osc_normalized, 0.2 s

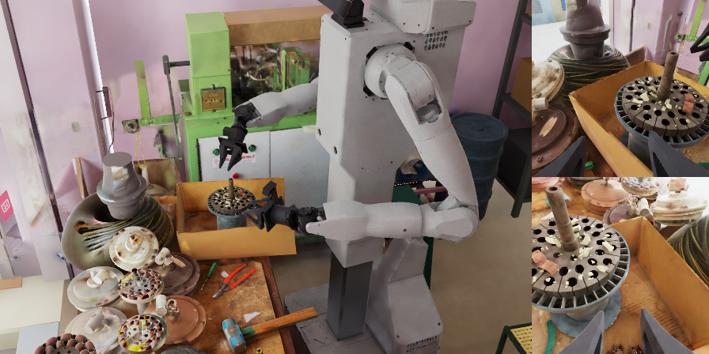R 421 -205 232, 57 66 -48, 78 -62 7, 28. L 421 76 247, 59 -78 -20, -79 -61 3, 48. Camera 891 1496 1391, -28 -78 -56, -94 34 0

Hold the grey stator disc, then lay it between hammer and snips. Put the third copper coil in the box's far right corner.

[-0.010, 0.051, 0.016, -0.040, 0.013, 0.253, 0.38, -0.016, -0.127, 0.017, -0.023, -0.020, -0.164, -0.09]
